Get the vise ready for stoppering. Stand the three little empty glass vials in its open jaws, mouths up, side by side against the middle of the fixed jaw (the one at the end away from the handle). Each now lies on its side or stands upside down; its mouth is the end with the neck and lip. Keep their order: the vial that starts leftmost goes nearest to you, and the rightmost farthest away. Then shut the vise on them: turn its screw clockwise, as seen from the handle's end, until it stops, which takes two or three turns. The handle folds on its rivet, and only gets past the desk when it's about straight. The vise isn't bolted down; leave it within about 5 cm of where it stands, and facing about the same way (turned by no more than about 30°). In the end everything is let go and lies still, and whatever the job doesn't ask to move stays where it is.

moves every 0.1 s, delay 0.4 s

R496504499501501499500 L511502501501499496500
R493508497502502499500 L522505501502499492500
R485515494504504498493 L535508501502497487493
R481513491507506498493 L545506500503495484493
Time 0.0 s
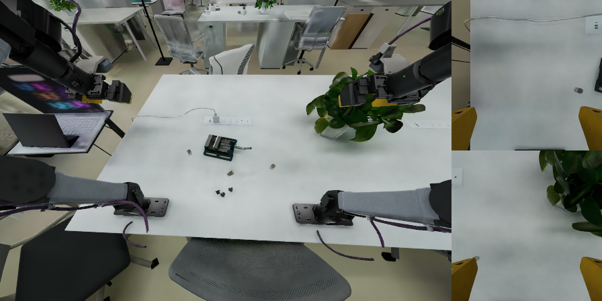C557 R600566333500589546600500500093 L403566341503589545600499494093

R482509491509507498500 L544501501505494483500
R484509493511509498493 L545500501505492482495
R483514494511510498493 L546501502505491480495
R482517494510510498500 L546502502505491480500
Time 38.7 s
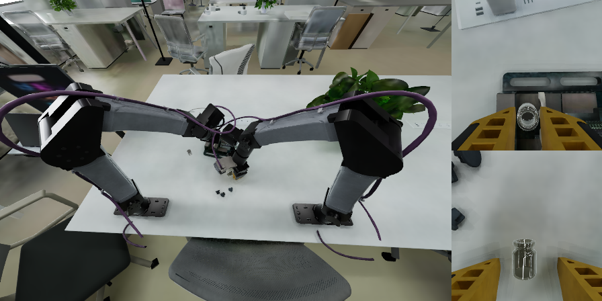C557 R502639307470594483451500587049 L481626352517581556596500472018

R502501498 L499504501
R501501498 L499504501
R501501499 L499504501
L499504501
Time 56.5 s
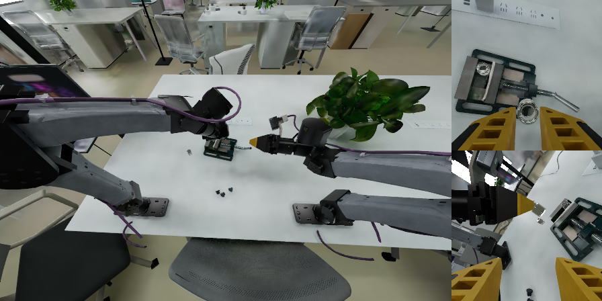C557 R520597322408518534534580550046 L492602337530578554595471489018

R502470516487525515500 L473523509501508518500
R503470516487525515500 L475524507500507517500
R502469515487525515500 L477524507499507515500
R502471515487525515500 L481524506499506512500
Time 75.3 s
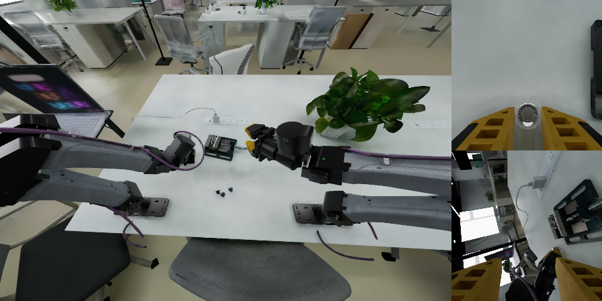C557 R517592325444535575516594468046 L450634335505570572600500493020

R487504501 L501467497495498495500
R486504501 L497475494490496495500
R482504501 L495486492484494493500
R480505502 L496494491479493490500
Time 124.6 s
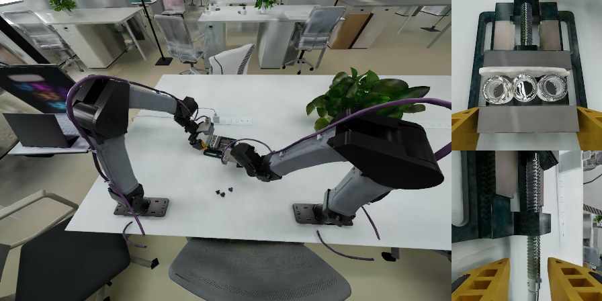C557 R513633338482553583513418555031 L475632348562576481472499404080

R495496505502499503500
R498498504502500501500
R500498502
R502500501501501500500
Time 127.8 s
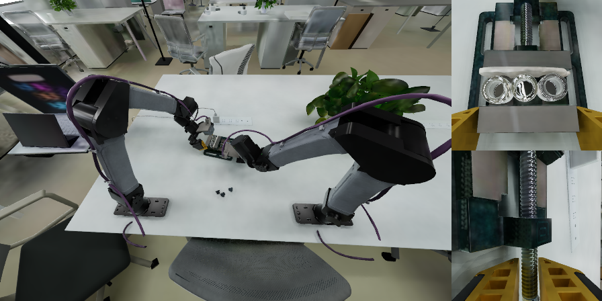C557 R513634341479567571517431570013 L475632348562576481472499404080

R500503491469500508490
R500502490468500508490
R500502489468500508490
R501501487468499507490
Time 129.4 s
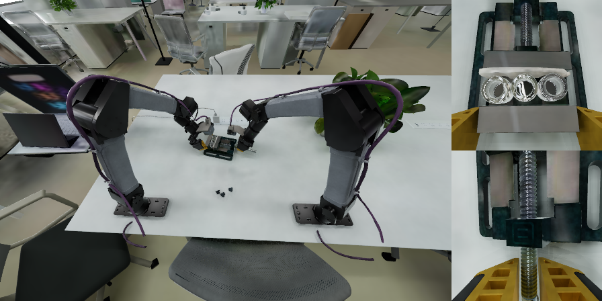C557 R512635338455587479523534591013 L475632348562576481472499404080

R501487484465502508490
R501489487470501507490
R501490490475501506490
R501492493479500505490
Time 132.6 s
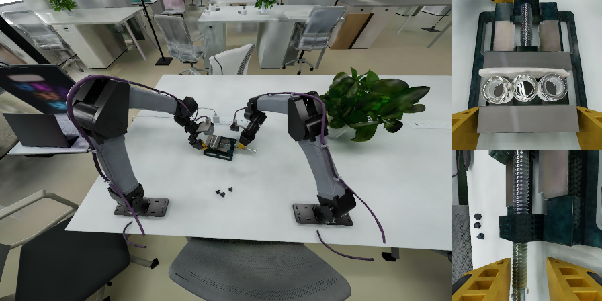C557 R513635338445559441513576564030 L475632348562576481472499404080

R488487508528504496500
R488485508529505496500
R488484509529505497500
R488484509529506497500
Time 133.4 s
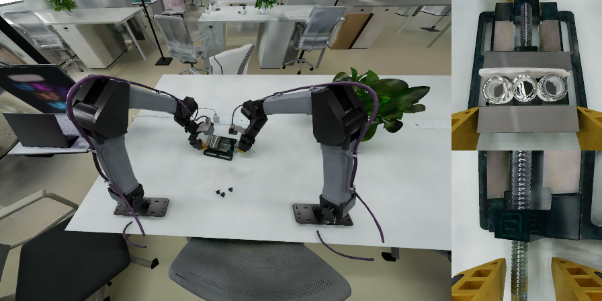C557 R514636339457588478520533592038 L475632348562576481472499404080

R488477511531507500500
R488476511531507501500
R489474511532507502500
R489473511532507502500
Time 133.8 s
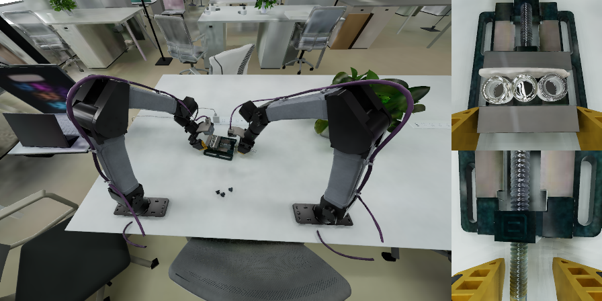C557 R514637340463593501521507597042 L475632348562576481472499404080

R490472511533507503500
R489470511533507503500
R491469510533507503500
R491467510534507504500
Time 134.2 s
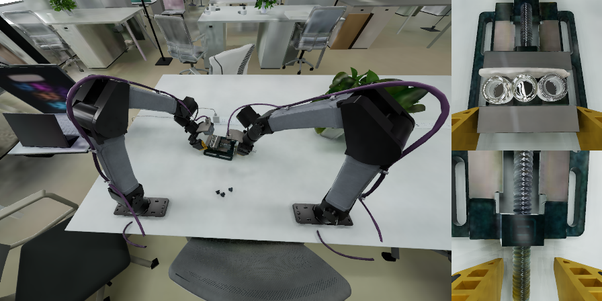C557 R514636340469592525521481596043 L475632348562576481472499404080

R493471509534506503492
R494475508534506502492
R494474507534506502491
R494472506535506503500
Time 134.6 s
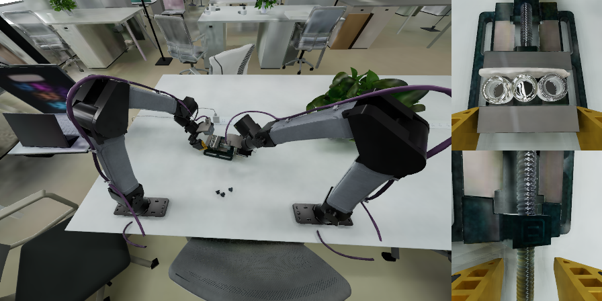C557 R514636341475584548520456588043 L475632348562576481472499404080

R496474504534506503493
R498478502533506502500
R498481501524505504484
R497481501517504506484
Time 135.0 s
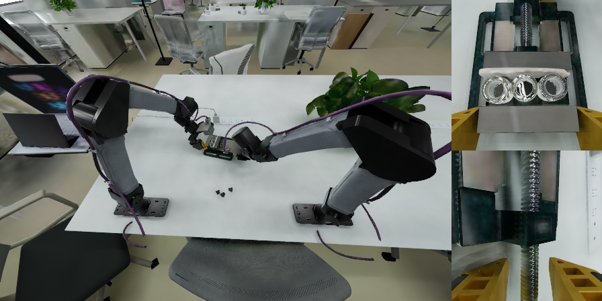C557 R514635342481570569516433572031 L475632348562576481472499404080

R495478502511504509487
R495480501509503510490
R495480501508503510495
R495480500508503510495
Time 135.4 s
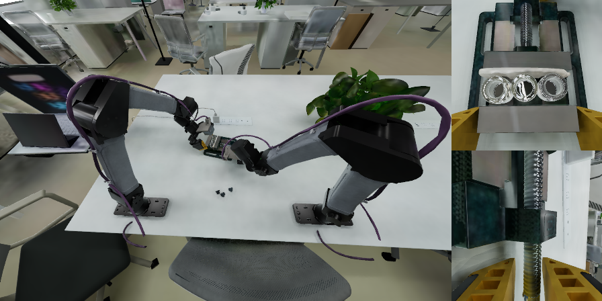C557 R515634342485555582511418556013 L475632348562576481472499404080

R491473505502503515495
R488465510496503520490
R485465510488502522490
R484466509483501523490
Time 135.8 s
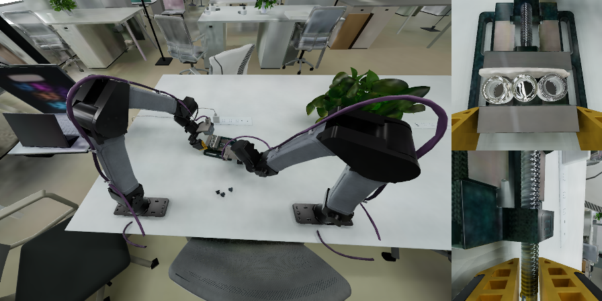C557 R515634342486554583511418556013 L475632348562576481472499404080

R484470510481501522490
R484473509481501521490
R484476509481502520490
R485480508481502519490
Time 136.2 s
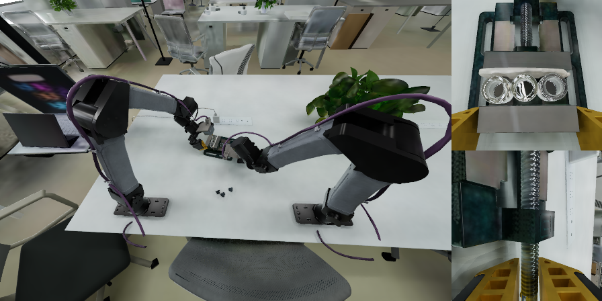C557 R515635342483565574514427567013 L475632348562576482473499404080

R485481508480502518490 L501500498
R485482508480503518490 L501500498
R486483507480502517490 L501500498
R486484507480502516490 L501500498
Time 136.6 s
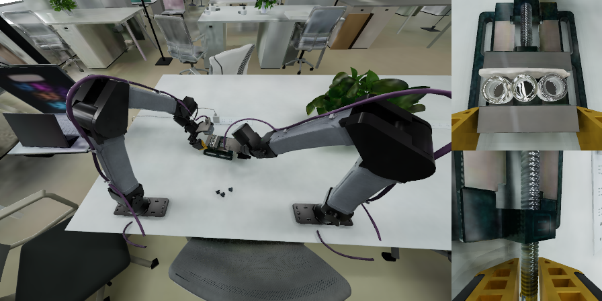C557 R514636341478581554518449584013 L475632349562576482473499404080

R486485507480502516490 L501500498
R487486506480501515490 L501500498
R488487506480501515490
R488487505480501514490
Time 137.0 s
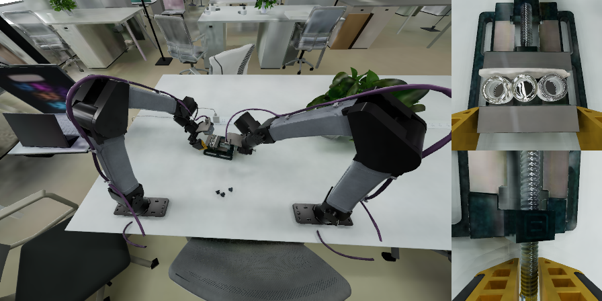C557 R514636340473591530521475595013 L475632348562576482473499404080

R489488504480501514490
R489489504480502513490
R490489503479502513490
R491490503479502512490
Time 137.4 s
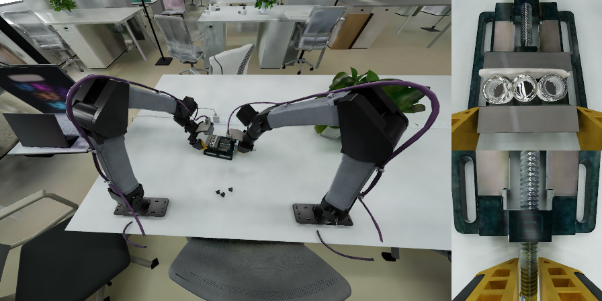C557 R514636339466594505522503597013 L475632348562576482473499404080

R492490502479502512490
R493491501478503512490
R493491501478503511490
R494491500477503511490
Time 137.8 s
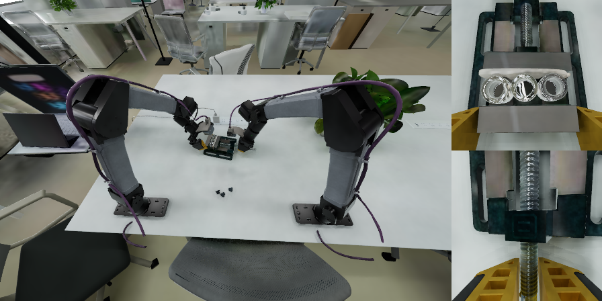C557 R513636338460590481521529593013 L475632348562576482473499404080

R495491500476504511490
R495491499476504510490
R496491498475504509490
R496491498475504509490
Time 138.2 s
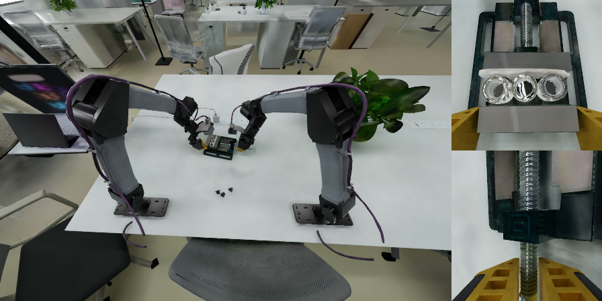C557 R513636337455580460519553583013 L475632348562576482473499404080

R497492499482504507490
R497493500489505505490
R497494501495505503490
R496494502497505503490
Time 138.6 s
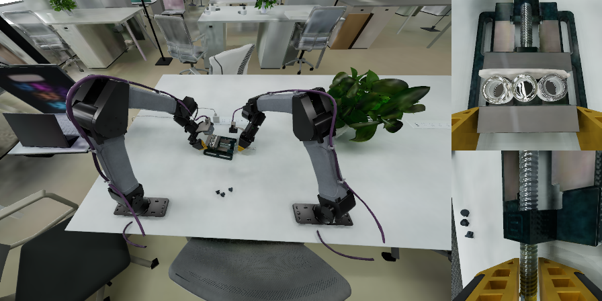C557 R513635336450564441515573566013 L475632348562576482473499404080

R496494502497505503490
R496494502497505503490
R496495502496505503490
R496494502497505503490
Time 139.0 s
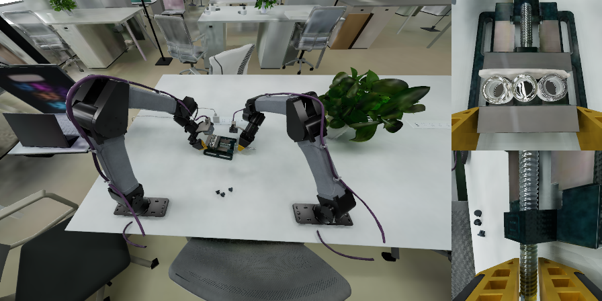C557 R513635336449560438514577562013 L475632348562576482473499404080

R496495502497505503490
R496495502497504503490
R496495502497504503490
R496495502497504503490
R496495502497505503490
R496494502497505503515
R496495502497504503515
R496495502497504503512
R496495497496502501500
R493496492496501501500
R493496491496500500500
R492496490504499498505
R491494489511499496505
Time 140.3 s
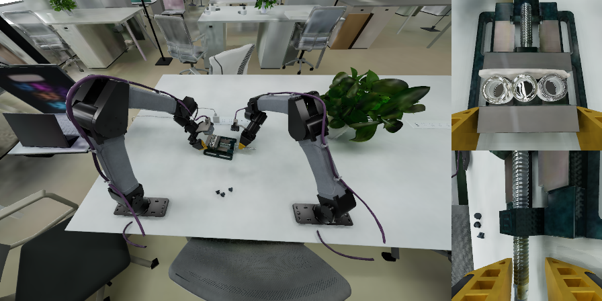C557 R514634338445559440515577562026 L475632348562576482473499404080

R492493491518499494507
R492492494524499492505
R491492499528499492506
R491491503529500492500
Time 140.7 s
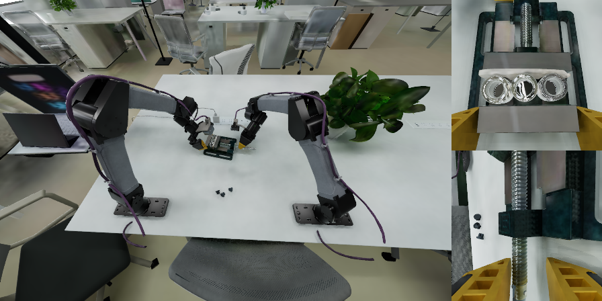C557 R513635338444559442515576564030 L475632348562576482473499404080

R491490507531502493500
R491490509531503493500
R492489509531503494500
R491488511531503494500
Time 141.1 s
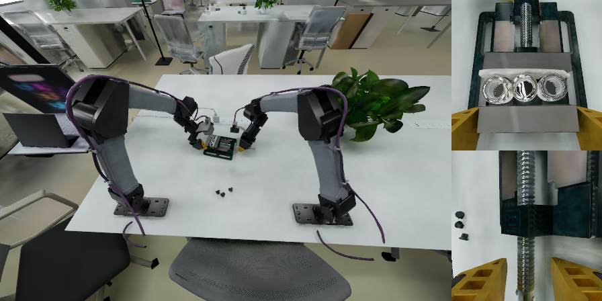C557 R513635337449574455517559578038 L475632348562576482473499404080

R491486511532504494505
R491485512532505495505
R491483512533505496500
R491481513533506496500
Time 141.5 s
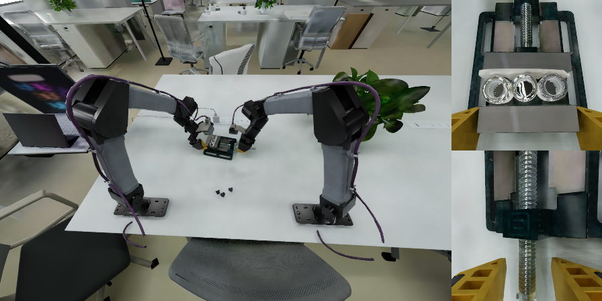C557 R513636338454586476520536591038 L475632348562576482473499404080

R491480514534506497500
R491478514534506497500
R492476514534506498500
R492475515535506498500
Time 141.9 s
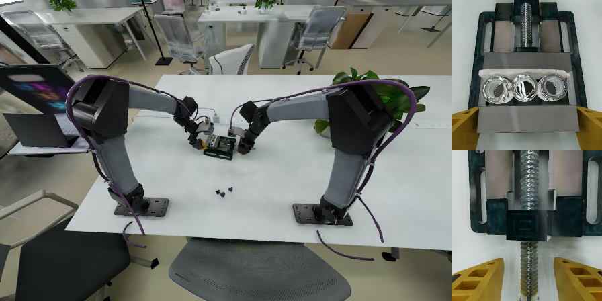C557 R513636339461592499522511597042 L475632348562576482473499404080

R493473514535506499500
R493472514536506499500
R493470513536507500500
R493467513537507500500
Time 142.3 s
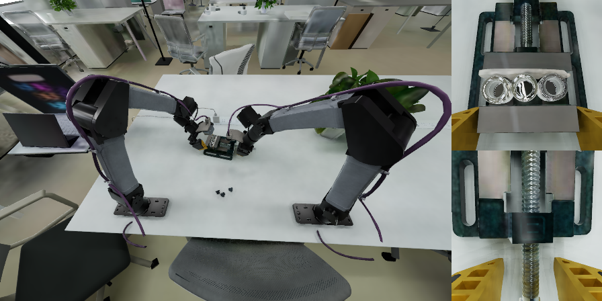C557 R513636340467592523522484596042 L475632348562576482473499404080

R495471512537507499493
R496474510537507498493
R498473510537507499491
R498470509537507500495
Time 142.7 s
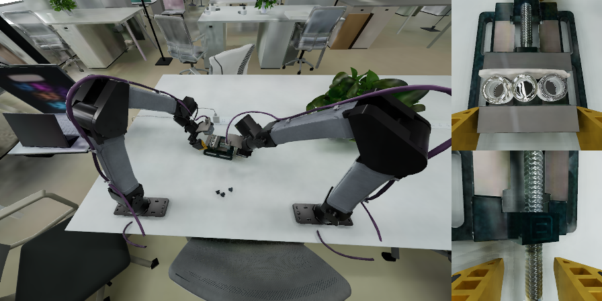C557 R513637340473585546521459589042 L475632348562576482473499404080

R499472507536507499493
R500474505536507499495
R499478504528506501484
R500479503520506503484
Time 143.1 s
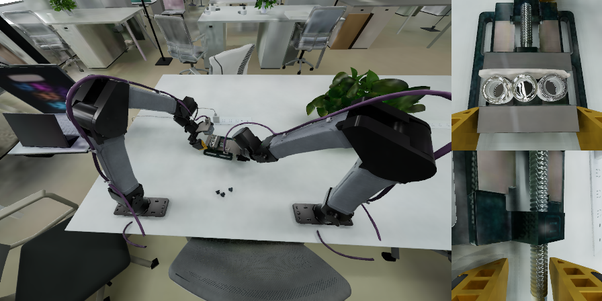C557 R514636341479571567518435574031 L475632348562576482473499404080

R499478503513505505486
R499482500510504505490
R499482499509504505495
R499482500509504506495
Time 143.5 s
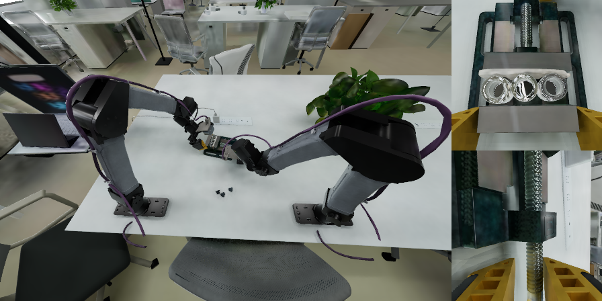C557 R514634342483555582515419557013 L475632348562576482473499404080

R496475504502504511495
R492468509496504515490
R489468508489503517490
R488469508483502518490
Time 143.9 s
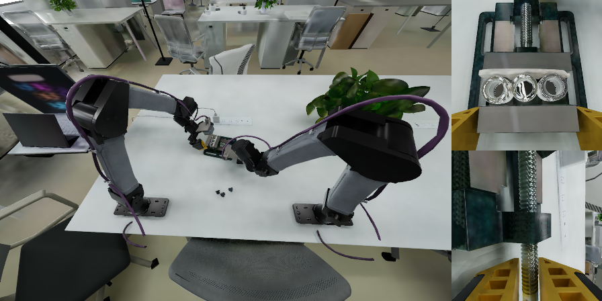C557 R514634342483554582514419556013 L475632348562576482473499404080

R488473508482502518490
R488476508481502518490
R488479508482502516490
R488483508482502515490
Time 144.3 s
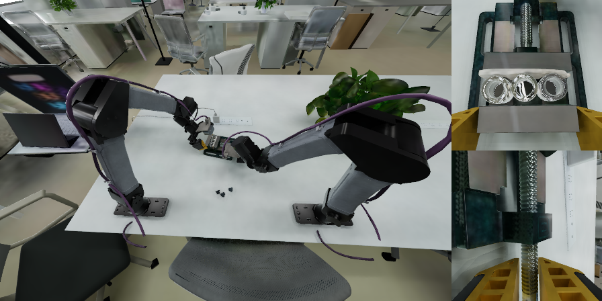C557 R514634342481565574516428568013 L475632348562576482473499404080

R489484508482502515490
R489486508482502514490
R489487508481501514490
R489488507481501513490
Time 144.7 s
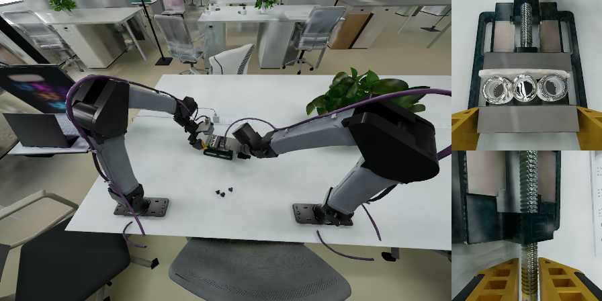C557 R514635341476581553520451585013 L475632348562576482473499404080

R489489506481501512490
R490490506481500512490
R490491505481500511490
R491492504481500511490
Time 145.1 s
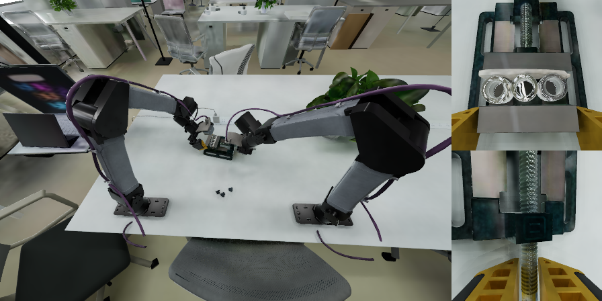C557 R513635340470591530523476594013 L475632348562576482473499404080

R492492504481500510490
R493493503480500510490
R493494502480500510490
R494494501480500510490
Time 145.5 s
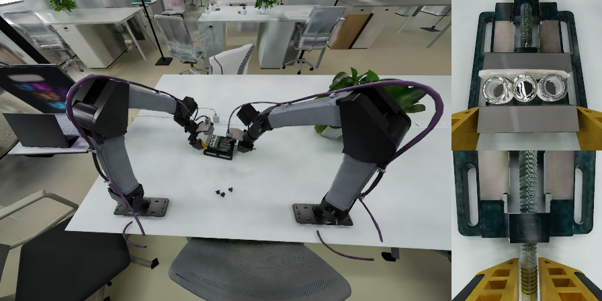C557 R513636339464593505524504597013 L475632348562576482473499404080

R494494500480500509490
R495495499479500509490
R496495498478500509490
R496495497478500509490
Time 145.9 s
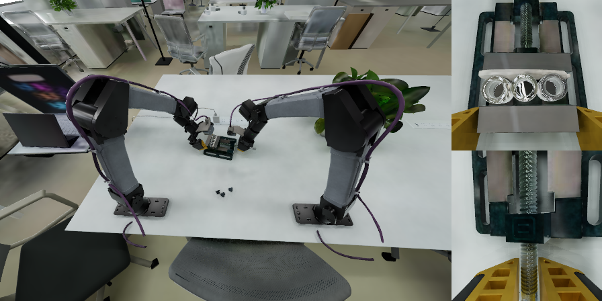C557 R513635338458589482523530593013 L475632348562576482473499404080

R497495497477501509490
R497494496477501508490
R498494496476501508490
R498494496475501508490
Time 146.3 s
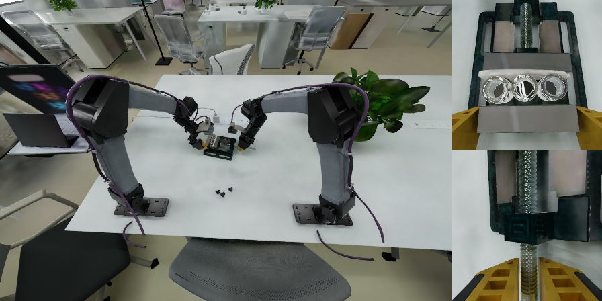C557 R513635337453579460520554582013 L475632348562576482473499404080

R498495496483501506490
R498495497490502504490
R498496498497502502490
R498497499498502502490
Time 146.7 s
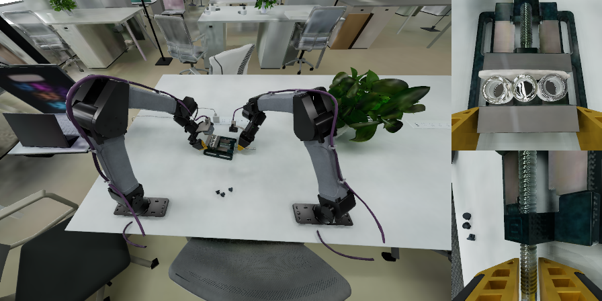C557 R512634336448563442516574565013 L475632348562576482473499404080

R498497499498502502490
R498497499498502502490
R498497499498502502490
R498497499498502502490
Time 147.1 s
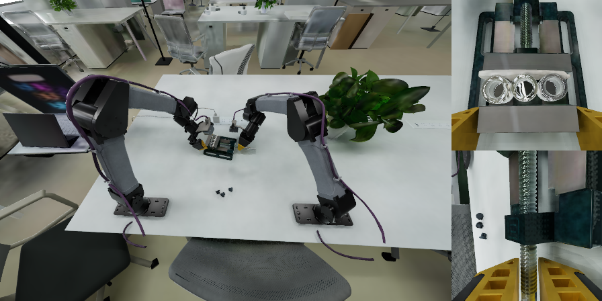C557 R512634336447559439515578561013 L475632348562576482473499404080

R498497499498502502490
R498497499498501502490
R498497500
R498497500
R498497500
R498497500499501501515
R498497500499501501515
R498498500499501501512
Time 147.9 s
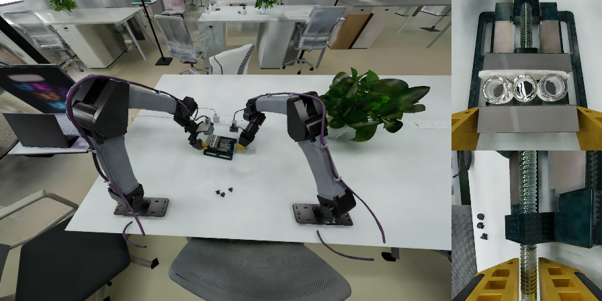C557 R512634336446558439515578561013 L475632348562576482473499404080

R499500496
R497500492499497498500
R497501490499496497500
R497500490507495494505
R496499489514495492505
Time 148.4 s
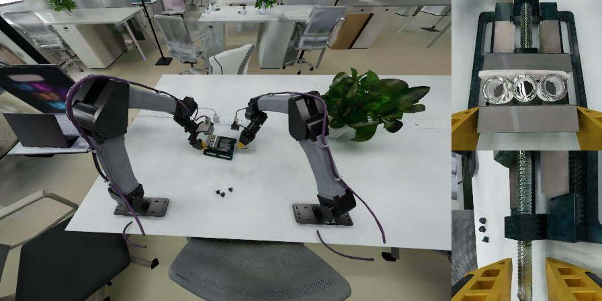C557 R513633339441555441515579560026 L475632348562576482473499404080

R496497491521495490507
R496494496528495488505
R494494502532496488506
R494494506534498488500
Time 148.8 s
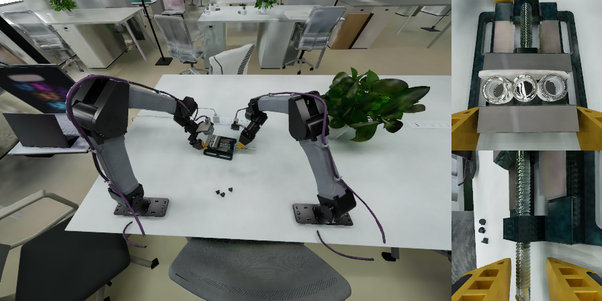C557 R513634338440556442514578560030 L475632348562576482473499404080

R494495511534500489500
R494495514534501489500
R494495516535502489500
R494493516535502489500
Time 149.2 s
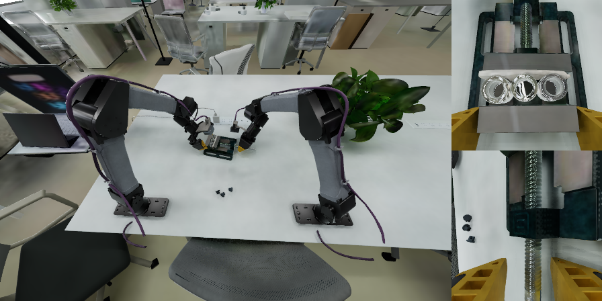C557 R513634335446570454517563576038 L475632348562576482473499404080

R494490517536503490500
R493487519537504491500
R494485520537505491505
R493483522537506492505
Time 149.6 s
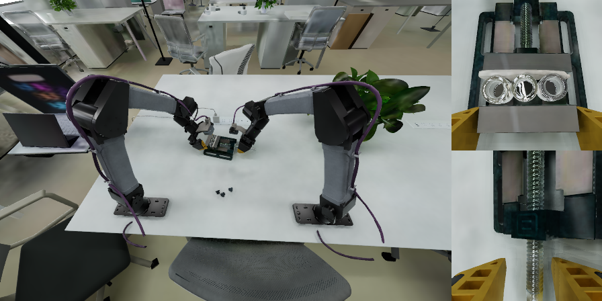C557 R513635336451583473520540589038 L475632348562576482473499404080

R493481523538506492500
R494479523538507493500
R494477523539507494500
R494474523539507494500
